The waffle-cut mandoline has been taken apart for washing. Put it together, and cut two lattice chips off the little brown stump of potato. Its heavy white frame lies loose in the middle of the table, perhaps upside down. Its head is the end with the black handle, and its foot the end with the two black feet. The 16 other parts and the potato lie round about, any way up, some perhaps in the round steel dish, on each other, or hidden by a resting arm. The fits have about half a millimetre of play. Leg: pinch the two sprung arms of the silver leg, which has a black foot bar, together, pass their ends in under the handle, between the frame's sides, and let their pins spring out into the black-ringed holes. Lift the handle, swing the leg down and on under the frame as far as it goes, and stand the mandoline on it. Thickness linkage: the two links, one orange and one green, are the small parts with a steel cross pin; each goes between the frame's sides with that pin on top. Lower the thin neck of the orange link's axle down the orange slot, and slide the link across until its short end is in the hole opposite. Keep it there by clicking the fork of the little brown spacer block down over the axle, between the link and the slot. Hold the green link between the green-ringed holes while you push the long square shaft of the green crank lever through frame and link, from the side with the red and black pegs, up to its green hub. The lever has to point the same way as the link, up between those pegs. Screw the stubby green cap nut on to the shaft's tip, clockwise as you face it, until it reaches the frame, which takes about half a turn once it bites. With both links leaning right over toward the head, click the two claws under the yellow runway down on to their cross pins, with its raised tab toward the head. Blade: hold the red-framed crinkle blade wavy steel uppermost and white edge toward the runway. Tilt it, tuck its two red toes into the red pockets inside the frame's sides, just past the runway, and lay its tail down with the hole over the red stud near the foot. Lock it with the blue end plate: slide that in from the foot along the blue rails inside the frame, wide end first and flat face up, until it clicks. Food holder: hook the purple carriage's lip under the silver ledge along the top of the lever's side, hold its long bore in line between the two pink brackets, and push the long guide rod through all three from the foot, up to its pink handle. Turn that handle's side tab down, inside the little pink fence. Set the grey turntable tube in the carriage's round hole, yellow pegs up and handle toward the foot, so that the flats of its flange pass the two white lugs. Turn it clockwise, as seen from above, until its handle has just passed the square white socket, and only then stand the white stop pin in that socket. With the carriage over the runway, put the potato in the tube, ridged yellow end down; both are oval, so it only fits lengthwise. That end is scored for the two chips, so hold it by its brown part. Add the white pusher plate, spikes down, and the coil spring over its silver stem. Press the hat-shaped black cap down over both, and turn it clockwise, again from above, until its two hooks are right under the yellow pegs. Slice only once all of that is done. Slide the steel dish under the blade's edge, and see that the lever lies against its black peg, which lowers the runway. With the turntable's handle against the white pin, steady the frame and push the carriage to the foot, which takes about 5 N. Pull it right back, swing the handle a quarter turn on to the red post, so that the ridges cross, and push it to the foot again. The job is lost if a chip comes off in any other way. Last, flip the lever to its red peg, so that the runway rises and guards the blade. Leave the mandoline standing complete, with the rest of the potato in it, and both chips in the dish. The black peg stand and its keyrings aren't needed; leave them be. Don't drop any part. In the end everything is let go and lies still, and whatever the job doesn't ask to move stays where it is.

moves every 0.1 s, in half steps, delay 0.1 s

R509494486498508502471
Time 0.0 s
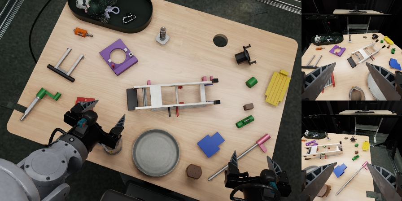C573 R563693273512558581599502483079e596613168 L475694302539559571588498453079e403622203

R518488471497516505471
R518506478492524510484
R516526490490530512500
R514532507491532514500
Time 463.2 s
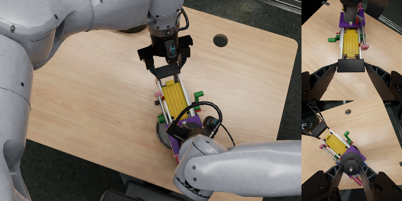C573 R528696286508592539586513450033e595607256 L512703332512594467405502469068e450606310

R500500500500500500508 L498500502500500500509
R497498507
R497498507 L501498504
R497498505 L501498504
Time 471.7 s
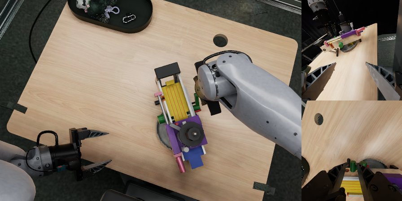C573 R536712318495598517529517406025e588626250 L471719282588539528508546412078e395617272

R507494484
R510492479
R511492475
R510496471
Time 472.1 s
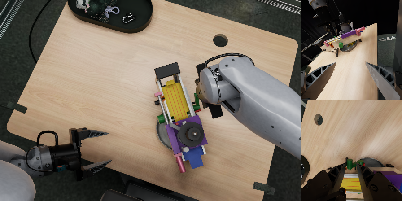C573 R537710315495598517529518406025e591625248 L471719282588539528508546412078e395617272

R510500469
R511504467
R513508464
R513512464
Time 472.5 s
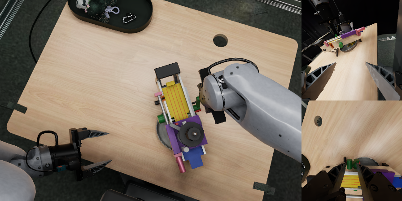C573 R538708312495598518529519406025e593624246 L471719282588539528508546412078e395617272

R511516467
R510518469
R510520469494498499500
R509510475494498499500
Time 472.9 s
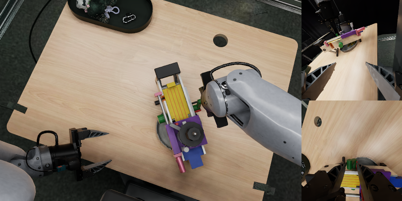C573 R538708310494598520530521407025e595624244 L471719282588539528508546412078e395617272

R506500480493500497500
R507468476493502497500
R505436478
R506418488
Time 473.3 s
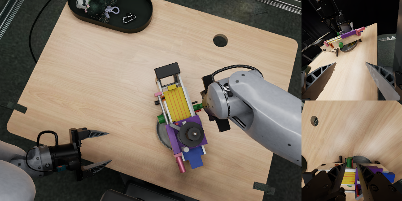C573 R539704306495599516530517406025e597622243 L471719282588539528508546412078e395617272

R508414492e525470490
R507448496
R504482501
hold
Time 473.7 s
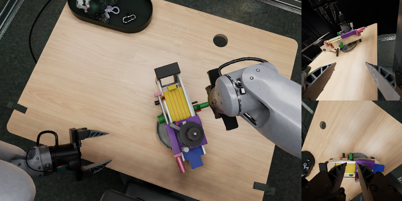C573 R540692305495598517530518406025e600618241 L471719282588539528508546412078e395617272

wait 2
R501528504
R498556511
R496544501
R494538499
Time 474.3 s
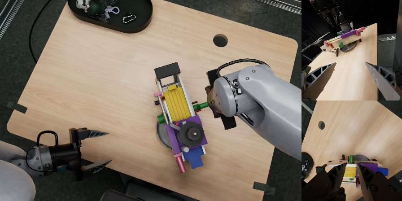C573 R540698306495598517529518406025e599620242 L471719282588539528508546412078e395617272

R495542507
R495546503
R496528499
R496522499
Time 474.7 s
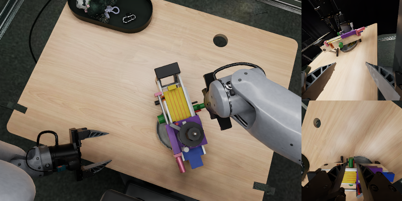C573 R540705307495598517529518406025e596623242 L471719282588539528508546412078e395617272

R497524503
R496524501
R498520500
R498514498
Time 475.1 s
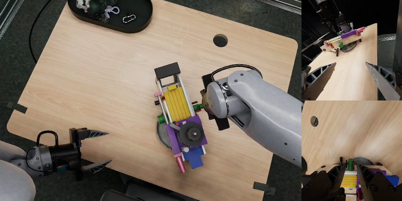C573 R539709308495598517529518406025e595624243 L471719282588539528508546412078e395617272

R499510494
R500506492
R502506491
R502506491
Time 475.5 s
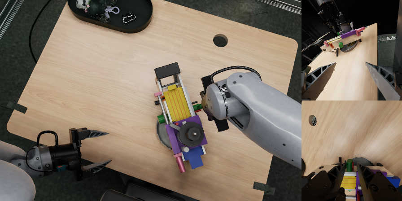C573 R539710308495598517530517406025e595625242 L471719282588539528508546412078e395617272

R502506489
R500504492
R501504494
R501504496
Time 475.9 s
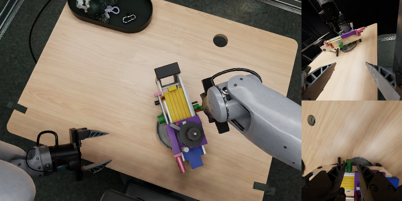C573 R540711307495598517530518406025e595625242 L471719282588539528508546412078e395617272

R501504496
R501504496
R501502496
R501502496
R501502496
R501502496
R501502496
R499502496
R499502496
R500502498
hold
R499502496
R498494500
R497484505
R500450498
R501422494
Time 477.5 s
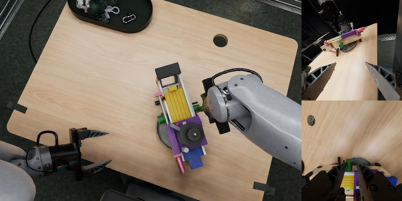C573 R540709305495599516530516406025e596624242 L471719282588539528508546412078e395617272

R503410497
R506408499
R505442503
R502476510
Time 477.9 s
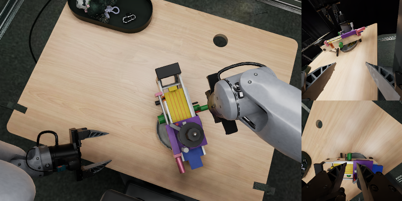C573 R540693303495599515530516406025e600618241 L471719282588539528508546412078e395617272

R499494506
R499494506
R499496506
R499496504
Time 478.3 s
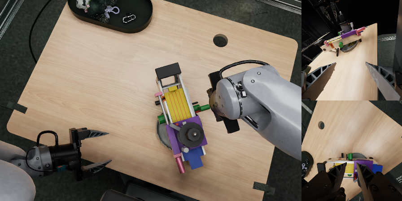C573 R540692303495599516530517406025e601617241 L471719282588539528508546412078e395617272

R499496504
R499496506
R499496506
R499496504
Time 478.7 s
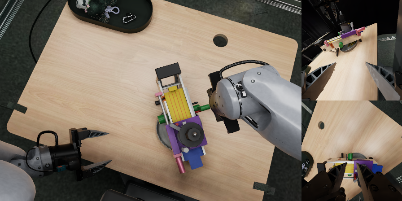C573 R541692303495599516530517406025e601617240 L471719282588539528508546412078e395617272

R499496504
R499496506
R497494507
R497494505
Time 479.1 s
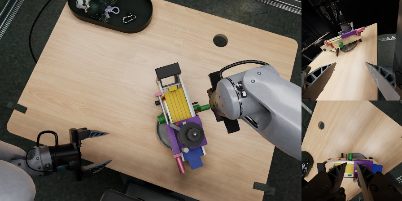C573 R541692303495599516530517406025e601617240 L471719282588539528508546412078e395617272

R497496505
R497496507
R497496507
R499496504
R499496504
R499496504
R497496507
R497496507
R499496504
done
